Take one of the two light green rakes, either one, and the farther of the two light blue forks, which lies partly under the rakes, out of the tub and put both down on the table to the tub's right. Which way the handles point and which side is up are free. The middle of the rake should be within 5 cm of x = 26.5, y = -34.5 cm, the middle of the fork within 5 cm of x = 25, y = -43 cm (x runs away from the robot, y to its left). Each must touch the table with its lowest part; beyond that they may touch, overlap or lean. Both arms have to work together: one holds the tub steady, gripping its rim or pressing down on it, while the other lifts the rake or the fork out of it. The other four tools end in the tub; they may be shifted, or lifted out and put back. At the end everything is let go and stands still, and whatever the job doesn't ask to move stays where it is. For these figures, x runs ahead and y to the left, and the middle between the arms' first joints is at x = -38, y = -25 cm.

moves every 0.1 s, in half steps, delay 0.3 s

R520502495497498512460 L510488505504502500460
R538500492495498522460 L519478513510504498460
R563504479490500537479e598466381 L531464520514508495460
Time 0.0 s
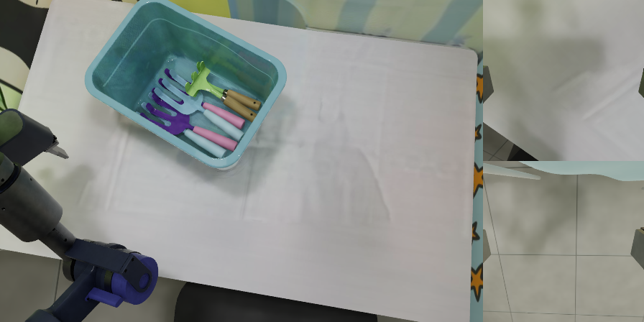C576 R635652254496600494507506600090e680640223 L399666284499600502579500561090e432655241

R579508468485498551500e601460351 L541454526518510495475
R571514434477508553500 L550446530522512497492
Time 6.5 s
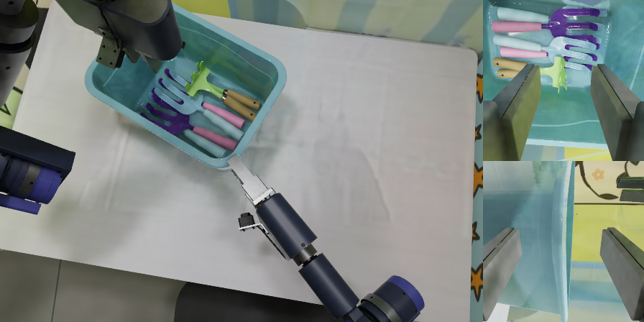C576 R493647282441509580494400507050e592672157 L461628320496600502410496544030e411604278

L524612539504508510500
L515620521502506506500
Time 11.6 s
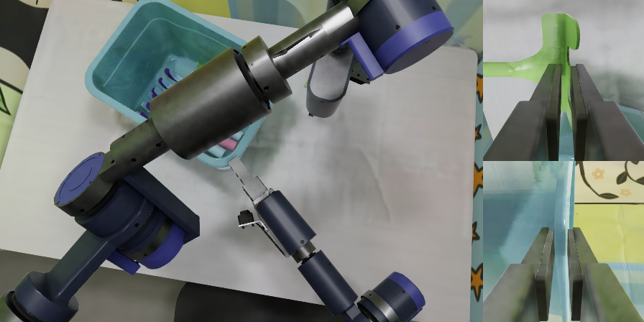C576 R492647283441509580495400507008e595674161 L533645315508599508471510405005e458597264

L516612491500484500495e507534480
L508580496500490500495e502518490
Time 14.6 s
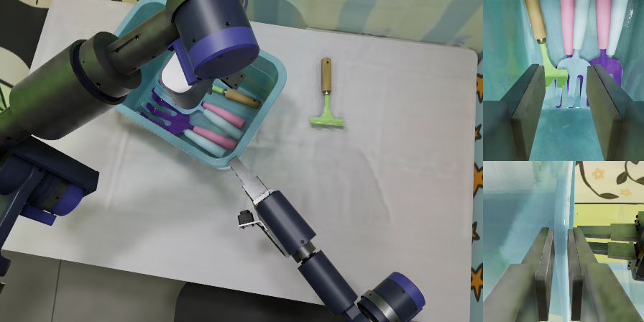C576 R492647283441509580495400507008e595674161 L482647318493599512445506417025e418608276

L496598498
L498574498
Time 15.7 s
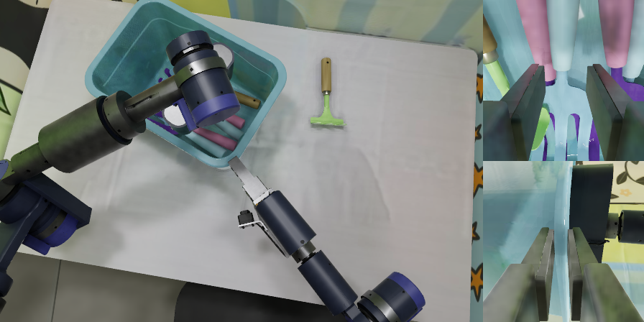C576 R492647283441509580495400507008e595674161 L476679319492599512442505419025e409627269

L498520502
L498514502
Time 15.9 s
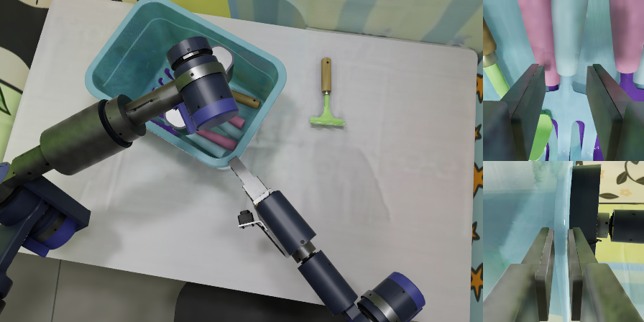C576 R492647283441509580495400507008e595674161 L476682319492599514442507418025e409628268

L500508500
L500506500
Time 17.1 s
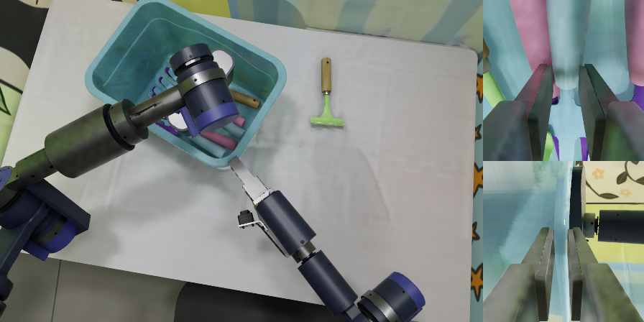C576 R492647283441509580495400507008e595674161 L476686321493599515443508418015e408629267

L500478500
L500462500
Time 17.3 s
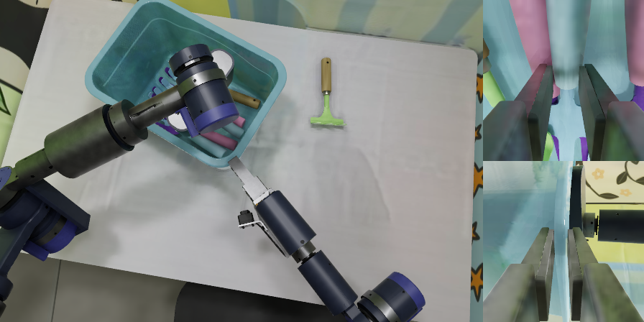C576 R492647283441509580495400507008e595674161 L476686321493599515443508418015e408630267

L500450500
L500422500
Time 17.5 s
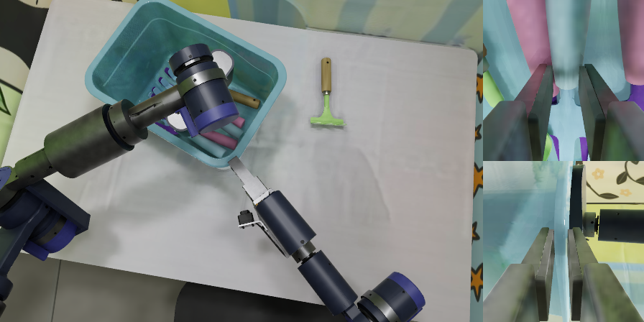C576 R492647283440509580495400507008e595674161 L475685320492599514442507419015e408629267

L500396500500504500490
L502386502500506500490
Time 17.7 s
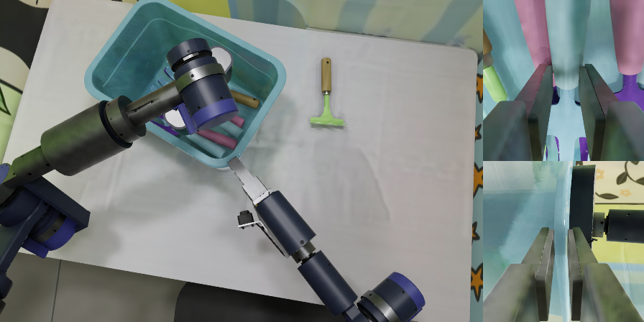C576 R492647283440509580495400507008e595674161 L475681320492599514443507418015e409627268

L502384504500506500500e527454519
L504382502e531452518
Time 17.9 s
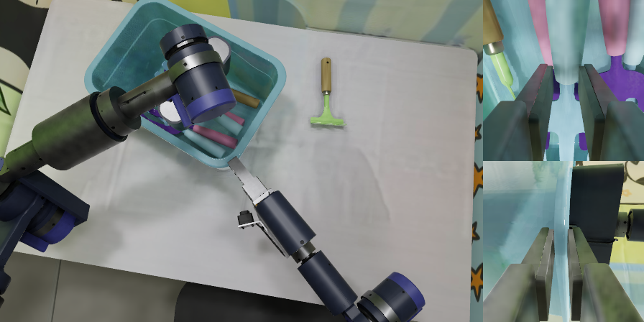C576 R492647283440509580495400507008e595674161 L475672320492599514442507419008e409624270

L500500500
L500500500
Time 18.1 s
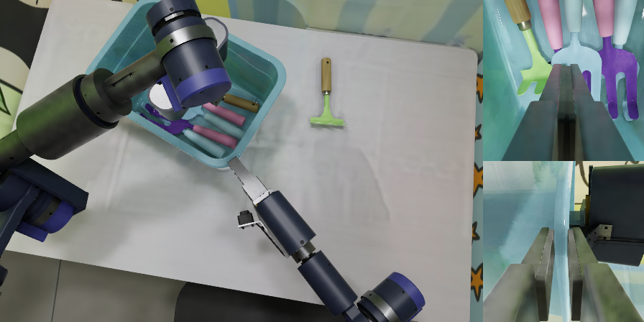C576 R492647283440509580495400507008e595674161 L474660320492599514441506420000e411618273

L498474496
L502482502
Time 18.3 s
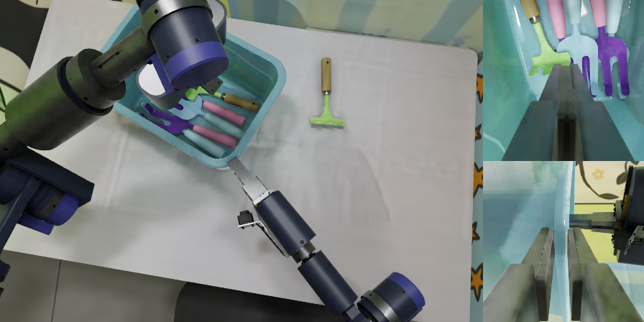C576 R492647283440509580495400507008e595674161 L475651320493599514440507421000e414615274

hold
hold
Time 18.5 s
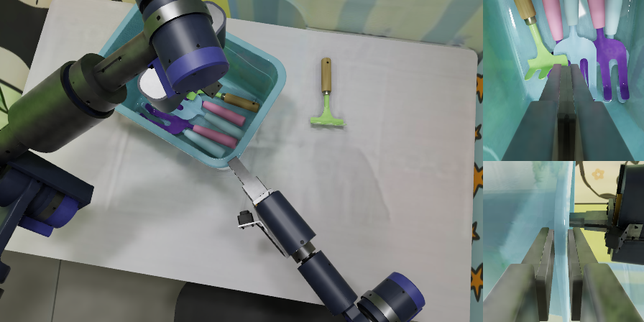C576 R492647283440509580495400507008e595674161 L474651320492599514440506420000e413615274

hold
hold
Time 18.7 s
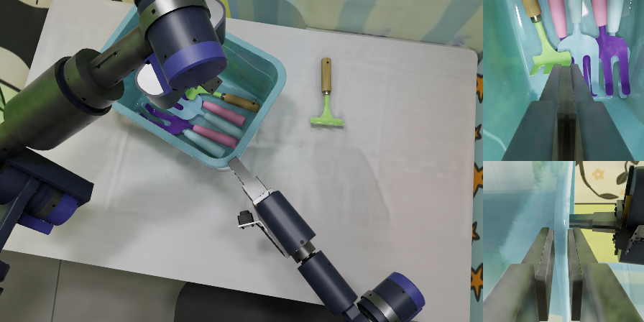C576 R492647283440509580495400507008e595674161 L475650320492599514440507421000e413614275

L502522496498498502525
L504544494496498502525
L506572492494498504511
L505592490494496504500
L505590488494496504500
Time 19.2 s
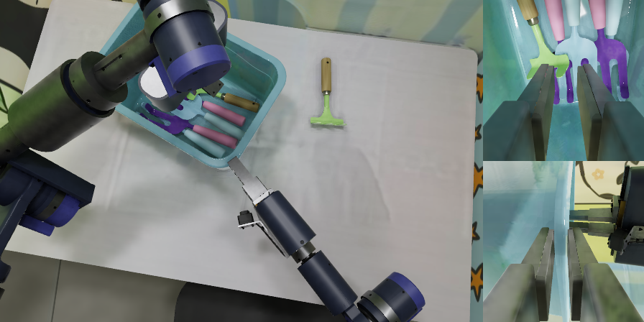C576 R492647283440509580495400507008e595674161 L475653319492599513440505420019e414616274

L505582488494498504500
L505560490494498502500e515532481
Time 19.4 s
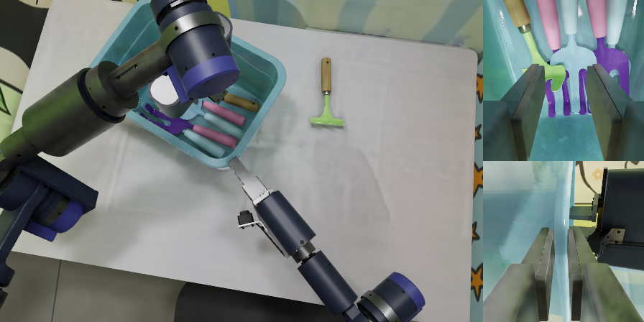C576 R492647283440509580495400507008e595674161 L475659319490599511441503420025e414618273

L504544494e515526485
L502522496
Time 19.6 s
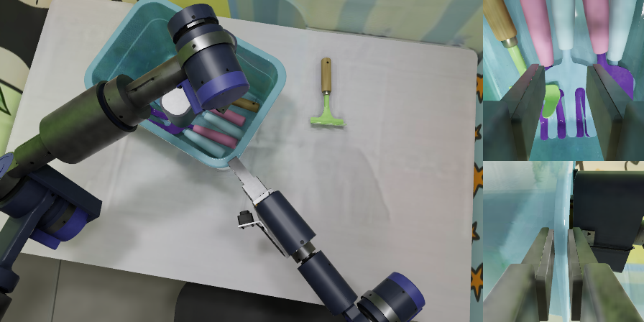C576 R492647283440509580495400507008e595674161 L476671317488599508442500418025e415623270

L500504498
hold
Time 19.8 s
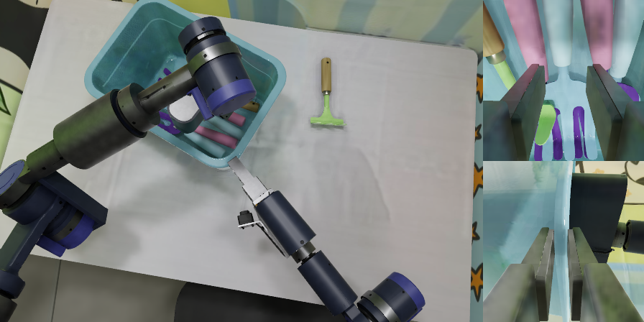C576 R492647283440509580495400507008e595674161 L477677317487599507443498418025e416626268

hold
hold
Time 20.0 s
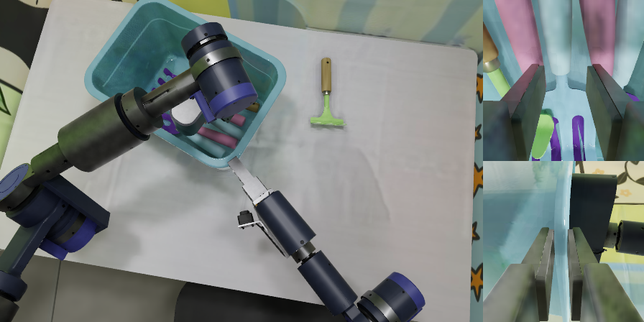C576 R492647283440509580495400507008e595674161 L477679316487599506443498418025e417627268

L498514506500490500500
L495530510502480500500
L494530506502488500500
L496524502
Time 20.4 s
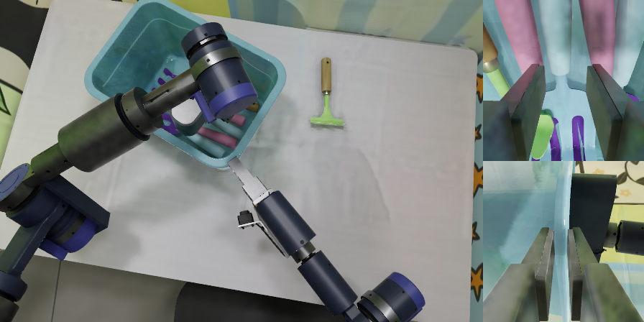C576 R492647283440509580495400507008e595674161 L477679316487599506443498418025e417627268

L498520500
L498516500
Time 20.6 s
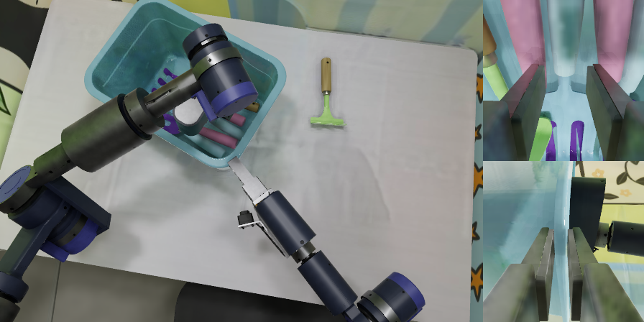C576 R492647283440509580495400507008e595674161 L476682318487599506450499414025e417629267

L498512500
L498510498
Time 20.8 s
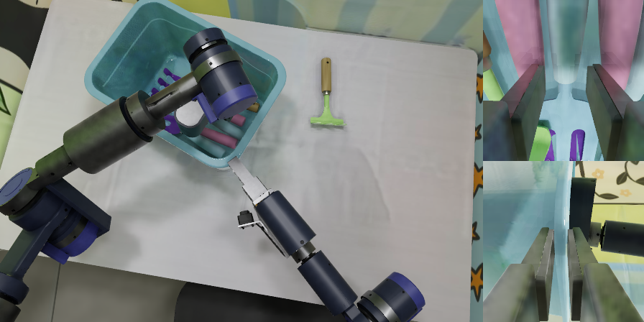C576 R492647283440509580495400507008e595674161 L476685318487599506450499413025e417630266

L498506500
L498506500
